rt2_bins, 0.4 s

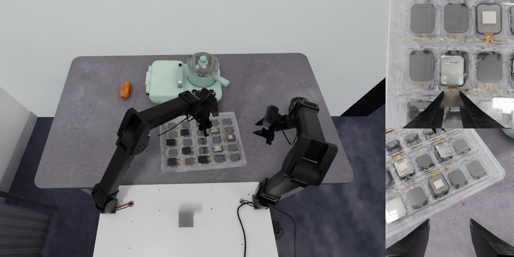R 280 -309 126, 24 57 -79, 92 -39 0, 43. L 337 -110 53, 4 -40 -91, -99 -10 0, 16. Camera -145 -11 916, 48 -3 -88, -3 -100 2

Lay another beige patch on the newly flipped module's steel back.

0 128 128 128 128 128 128 130 129 114 122 128 128 124 227
